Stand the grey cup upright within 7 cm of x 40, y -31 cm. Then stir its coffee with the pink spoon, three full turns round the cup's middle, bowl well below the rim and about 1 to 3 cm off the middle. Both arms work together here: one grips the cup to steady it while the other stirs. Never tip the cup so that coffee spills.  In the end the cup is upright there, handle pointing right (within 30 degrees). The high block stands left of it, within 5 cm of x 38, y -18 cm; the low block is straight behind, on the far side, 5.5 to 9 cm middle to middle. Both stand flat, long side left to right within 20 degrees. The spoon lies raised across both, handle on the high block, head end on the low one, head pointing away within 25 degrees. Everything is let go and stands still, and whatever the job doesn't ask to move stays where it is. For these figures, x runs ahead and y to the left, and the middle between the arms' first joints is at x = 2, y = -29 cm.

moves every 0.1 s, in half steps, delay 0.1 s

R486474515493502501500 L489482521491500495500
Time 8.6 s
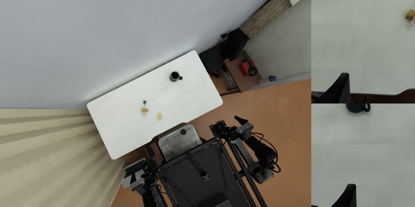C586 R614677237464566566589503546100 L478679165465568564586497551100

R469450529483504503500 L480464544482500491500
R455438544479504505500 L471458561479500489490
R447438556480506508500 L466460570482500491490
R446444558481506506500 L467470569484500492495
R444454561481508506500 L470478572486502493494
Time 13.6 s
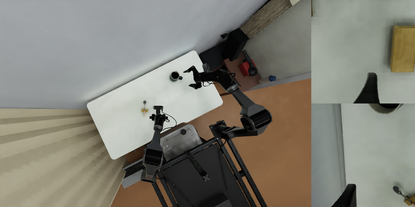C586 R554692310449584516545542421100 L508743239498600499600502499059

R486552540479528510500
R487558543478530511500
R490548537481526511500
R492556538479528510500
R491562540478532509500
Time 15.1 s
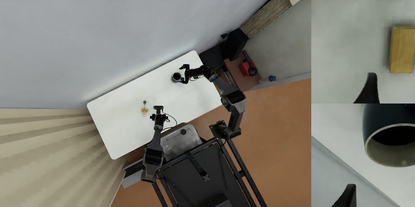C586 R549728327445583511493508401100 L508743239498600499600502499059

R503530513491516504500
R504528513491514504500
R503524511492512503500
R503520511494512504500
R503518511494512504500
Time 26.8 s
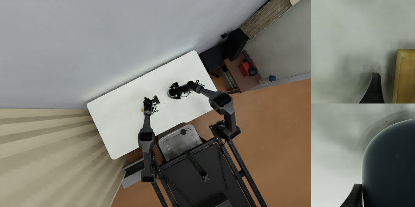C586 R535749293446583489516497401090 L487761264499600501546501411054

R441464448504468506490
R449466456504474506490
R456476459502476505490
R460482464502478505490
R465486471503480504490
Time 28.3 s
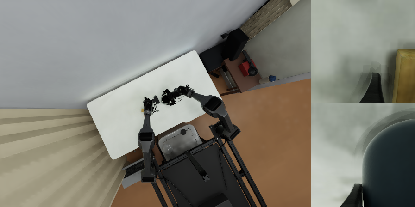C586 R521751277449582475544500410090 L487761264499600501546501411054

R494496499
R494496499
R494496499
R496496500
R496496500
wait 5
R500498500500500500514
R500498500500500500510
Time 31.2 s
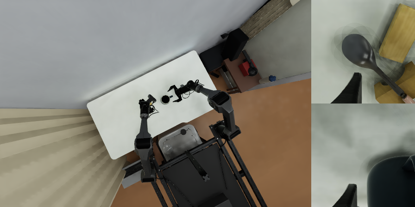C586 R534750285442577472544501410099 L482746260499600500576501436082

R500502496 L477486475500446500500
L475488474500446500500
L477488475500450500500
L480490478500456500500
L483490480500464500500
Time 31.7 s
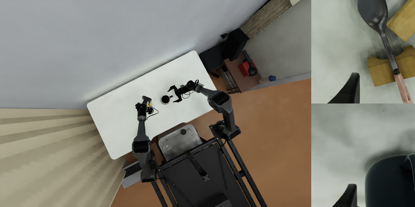C586 R534750284442576472544500410099 L479743256499600499593501464084

L488494487502476501500
L488494487502478501500
L488494487500476500500
L486494484500472500500
L488494485499474502500
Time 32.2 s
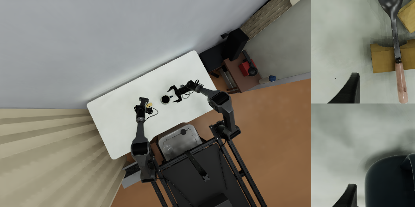C586 R534750284442576472544500410099 L477742254499600500599501483084

L491496486499482502500
L493498492499490502500
L496498494
L496498495
L496498495
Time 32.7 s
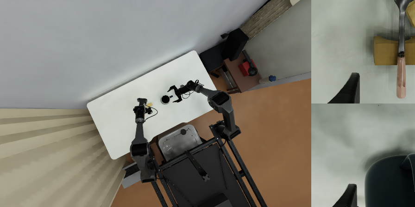C586 R534750284442576472544500410099 L476741253499600499600501493084

L496498495
L496498495
L497500496
hold
hold
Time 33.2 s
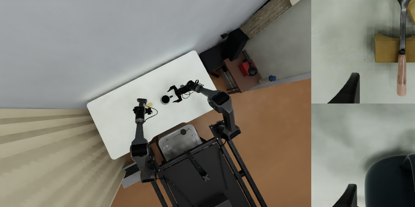C586 R534750284442576472544500410099 L475741252499600499600501494084

hold
hold
L498530504
L498552504
L498558504500502500500
L500560500
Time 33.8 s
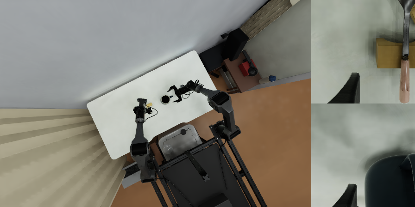C586 R534750284442576472544500410099 L475745253498600500600502494084

L500554500
L500548500
L500544500
L500536500
L501530503
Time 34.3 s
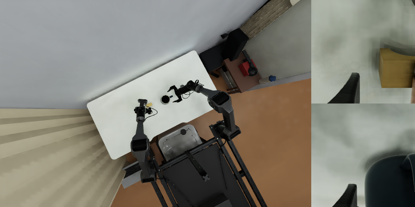C586 R534750284442576472544500410099 L475753252498600500600502493084

L500528504
L500526504
L501526503
L499524502
L499518502
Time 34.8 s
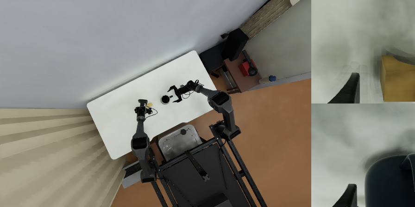C586 R534750284442576472544500410099 L475758252498600500600501493084

L499512502
L501508503
L501508503
L501508503
L501508503
L501506503
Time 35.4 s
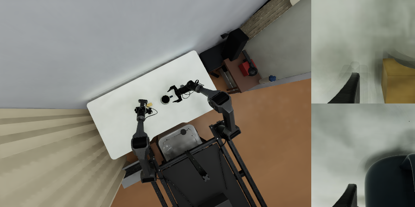C586 R534750284442576472544500410099 L475759252498600500600502493084

L500504500
hold
hold
hold
L500500500500500500460
L500500500500500500460
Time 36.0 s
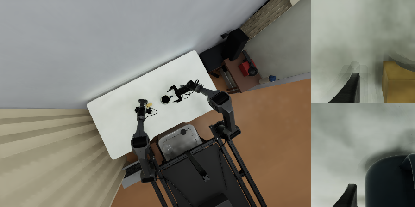C586 R534750284442576472544500410099 L475759253498600500600502493078

L500500500500500500460
L500500500500500500460
L500500500500500500460
L500500500500500500460
hold
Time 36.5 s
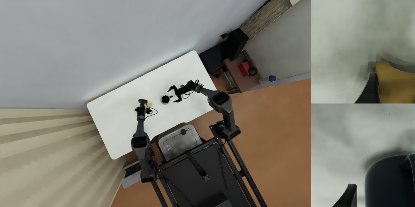C586 R534750284442576472544500410099 L475759253498600500600502493058

hold
L503486499
L507470499
L524462492501486498490
L540456487501472498490
L557466480499460497490
L563478478499456497490
L563486478499454497490
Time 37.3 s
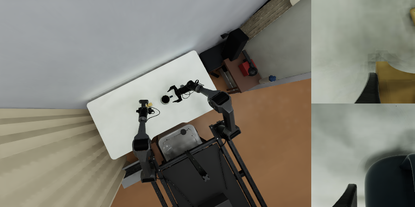C586 R534750284442576472544500410099 L480754251499600500600501507058

L563492478499452497490
L558498483501454498490
L550502485503460499490
L541502490503468499490
L526498493503480499490
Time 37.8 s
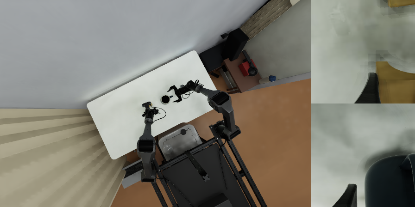C586 R534750284442576472544500410099 L491755247499600498593502536058

L517502497502488501490
L510508498502492501490
L510512498500494500490
L509516496
L510518494498496499490
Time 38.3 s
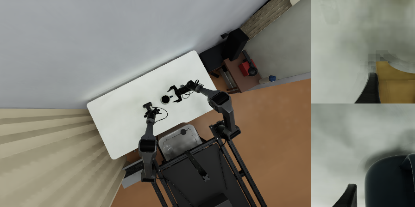C586 R534750284442576472544500410099 L494757247499600499590502543058

L511516497500494500490
L512514499501494498490
L509508500
L507504499
L504502500
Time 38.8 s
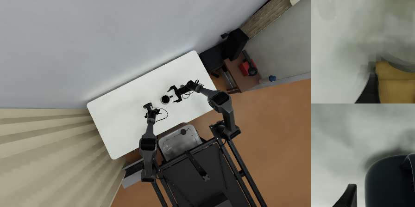C586 R534750284442576472544500410099 L494759247499600499589502545058

L504502500
L505502498
L504502500
L504502500
L505502498
L505502498
L504502500
L503502499
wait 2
L504500497
L503498495
L503500495
L504502493
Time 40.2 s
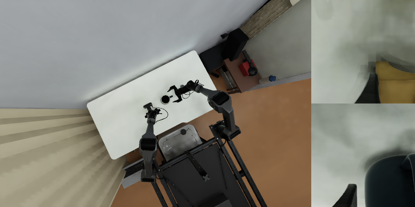C586 R534750284442576472544500410099 L495759247499600499589501546058

L504502493
L501502494
L501502494
L501502494
L501502494
L501502494
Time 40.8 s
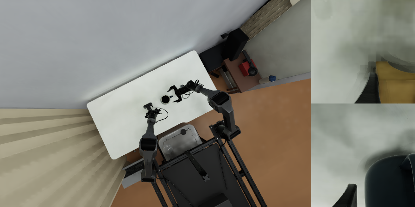C586 R534750284442576472544500410099 L495759247499600500589501546058

L501502494
L501502494
L501502494
L500500496
L500502496
L498502495
L497500496
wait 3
L498500499499500502527
L498500499499500502527
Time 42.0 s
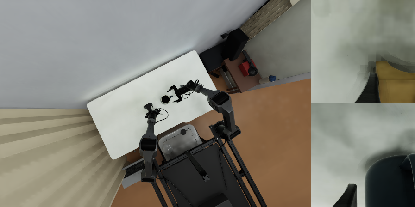C586 R534750284442576472544500410099 L495759247499600500589501546060

L498500499500500500523
L498494508
L496492512
L498492513
L498492513
L499460511
L499430511
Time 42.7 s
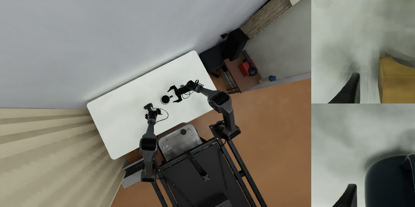C586 R534750284442576472544500410099 L496760245499600498589502546084

L532414507508502493487
L566414502514504485488
L592448496517506480482
L601478496520506479488
L598498501523504478493
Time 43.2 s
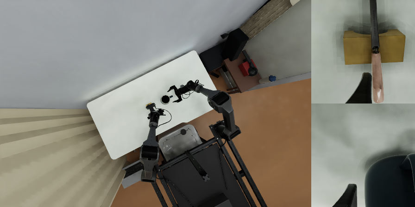C586 R534750284442576472544500410099 L505746246506600505589492545064

L568502503517502484500
L566502502521500486489
L573502502524498488489
L579504500529496488494
L574504495533492492493
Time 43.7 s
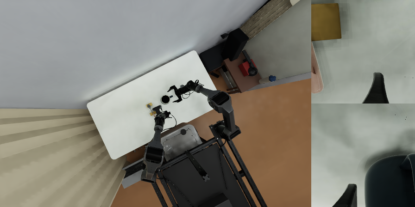C586 R534750284442576472544500410099 L521748245517597518588477542050

L565504491538488497494
L540500483541484508494
L516498477541480517500
L481494472536478527500
L457490469532478534500
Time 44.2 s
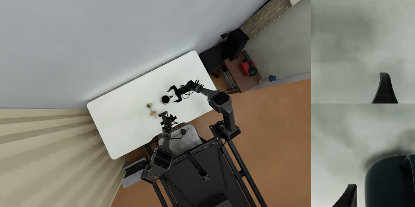C586 R534750284442576472544500410099 L531749240513590541585469543041

L441484465527482539500
L432480461526482542500
L430476462522486540500
L432474465518488539500
L443474471515490532500
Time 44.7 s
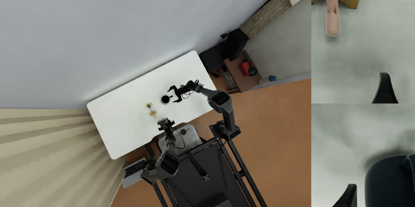C586 R534750284442576472544500410099 L520747232485582555586483548041

L454474476510492528500
L462476483509494522500
L467480485506496519500
L471482487505498516500
L475484487504498513500
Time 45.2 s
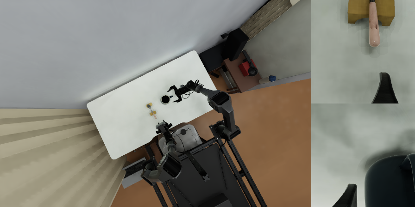C586 R534750284442576472544500410099 L513744228470576558586494551041

L479486489505498512500
L479486489505498512500
L478486491505498512500
L481488493505498512500
L487490495504500509500
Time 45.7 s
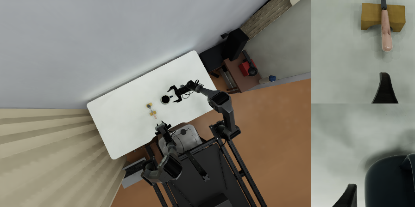C586 R534750284442576472544500410099 L510742227465573559585498553041

L490492497504500506500
L493494496
L493494496
L492494498
L494496499
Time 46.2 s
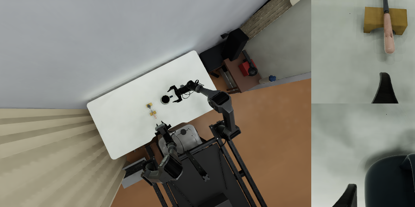C586 R534750284442576472544500410099 L510742226464572560585499553041

L496496500
hold
hold
hold
hold
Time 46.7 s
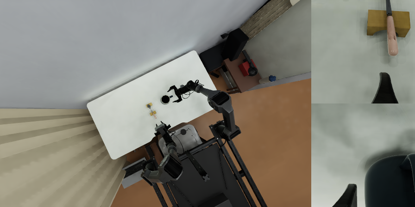C586 R534750284442576472544500410099 L509741226463571560585500553041

L485518517
L471534530
L468538531
L476538533
L485534533
L488534532
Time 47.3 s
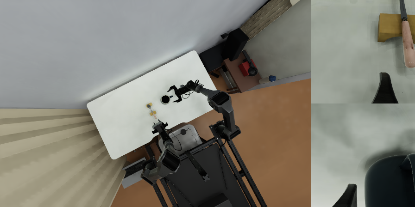C586 R534750284442576472544500410099 L503746230462571559585502553041

L490530529
L492526525
L494522521
L494518520
L495518518
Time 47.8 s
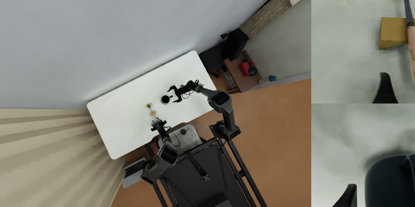C586 R534750284442576472544500410099 L501751234462571559585501553041

L494518517
L494518515
L496514512
L500510509
L501508507
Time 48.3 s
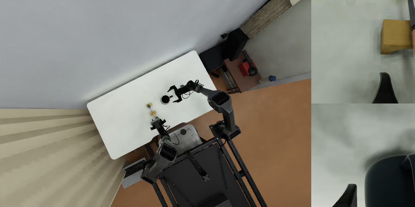C586 R534750284442576472544500410099 L500753235462571559585501553041

L501506507
L501504507
L500502504
hold
hold
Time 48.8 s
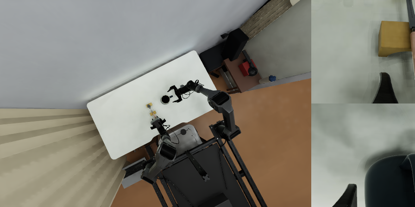C586 R534750284442576472544500410099 L500754236463571560585500553041

hold
L500500500500500500460
L500500500500500500460
L501500498500500500475
L501502498500500500489
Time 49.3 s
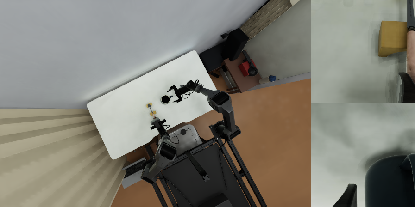C586 R534750284442576472544500410099 L500754236463571560585500553012

L500500500500500500489
L500500500500500500489
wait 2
L504468502501500498490
L506436505500498496490
L518424518503492481490
L527430525505488469490
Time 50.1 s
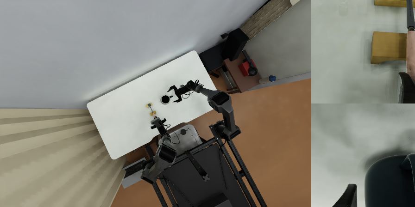C586 R534750284442576472544500410099 L501748238464571561585497553012

L533446528506484458490
L536452534508482454490
L540454541511480452490
L541452543511480452490
L542450544509482451490
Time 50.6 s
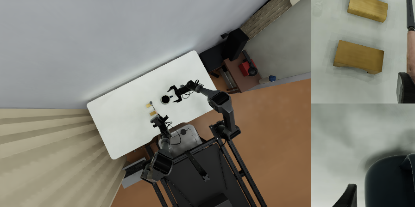C586 R534750284442576472544500410099 L506739244475575561576476560012

L542446546509484451490
L542442546508484450490
L542438546508486450490
L542432546508486450490
L542428544508486450490
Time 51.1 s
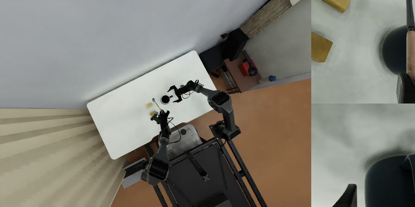C586 R534750284442576472544500410099 L514729254493577564553449568012

L541426543506488449490
L539424542505490451490
L537424542503490450490
L536424539500490451490
L533426537497490449490
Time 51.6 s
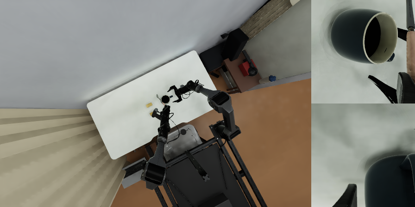C586 R534750284442576472544500410099 L521717263511574566524433571012

L532428534494492450490
L528430532490492450490
L525432531488490449490
L522438527484492452490
L519446523483494455490
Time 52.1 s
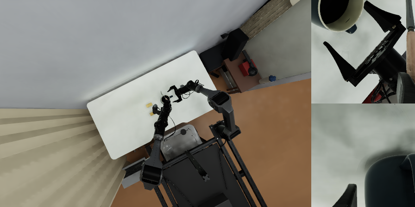C586 R534750284442576472544500410099 L525705271530571564495434575012

L516456522478494455490
L511468517473494457490
L507478513469494459490
L503482511466494460490
L498490508465494464490
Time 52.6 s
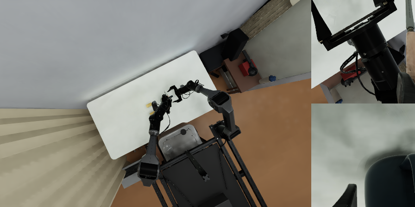C586 R534750284442576472544500410099 L526699276546569556472452583012

L495496504463494467490
L491500500462496469490
L488502496464496475490
L490500493470498480490
L491498491474498485490
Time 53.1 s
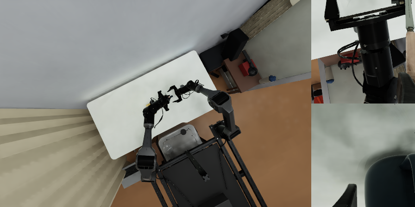C586 R534750284442576472544500410099 L523700279557570543458480589012

L491498491476498485490
L489498490476498485490
L489498490478498486490
L494496490485500490490
L500494491491502495490
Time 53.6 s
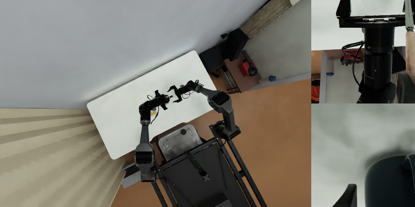C586 R534750284442576472544500410099 L520701278562571534454497589012

L504492493
L505492494
L505492494
L505492494
L505492496
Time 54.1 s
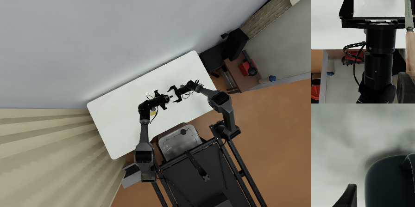C586 R534750284442576472544500410099 L520701278562571532454500589012

L504494497
L503496499
hold
hold
R500500500500500500460 L509522496
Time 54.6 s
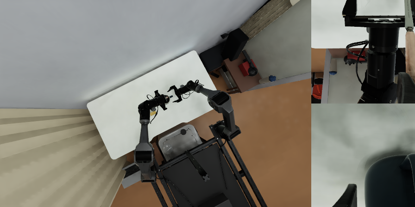C586 R534750284442576472544500410099 L520701277563571531455501589012

R500500500500500500460 L516548490
R500500500500500500460 L516574490
R500500500500500500460 L512584495
R500500500500500500460 L507580499
R500500500500500500462 L503554499
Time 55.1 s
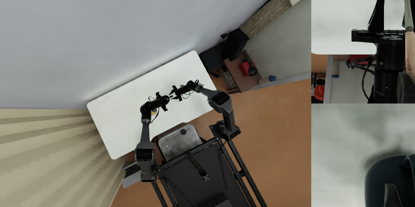C586 R534750284442576472544500410030 L523711275563571530455502589012

R500500500500500500477 L498540508
R500500500500500500486 L495534513
R500500500500500500486 L492534516
R500500500500500500486 L488530519
L486522518
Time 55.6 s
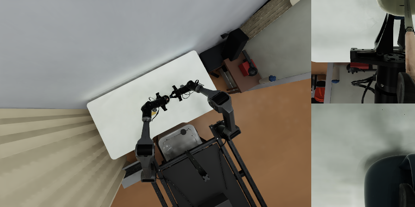C586 R534750284442576471544500410014 L523718276563571530456502590012

L487518516
L490516515
L490518515
L490518515
L489514512
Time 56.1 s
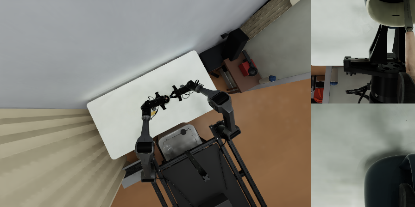C586 R534750284442576471544500410014 L521722278563571530455502589012

L493508510
L494502508
L495502506
L495502504
L495502504
L495502504
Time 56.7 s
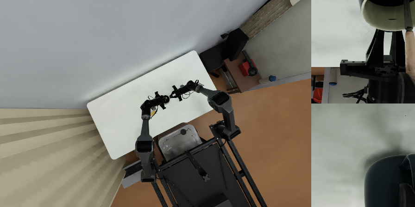C586 R534750284442576471544500410014 L521724279563571530455502589012

L496502503
hold
hold
hold
hold
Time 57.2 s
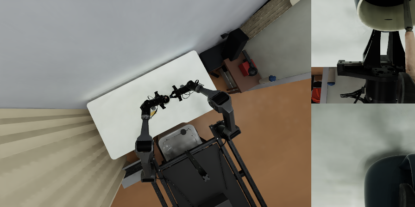C586 R534750284442576471544500410014 L520724279563571532455501589012

hold
L512502506
L528502512
L538502501
L546500485
L535500466
L523496456
L501488458
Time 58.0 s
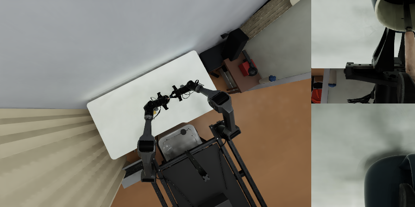C586 R534750284442576471544500410014 L526726277563572531454502589012

L486488461
L470488476
L459490483
L458490503
L460490516
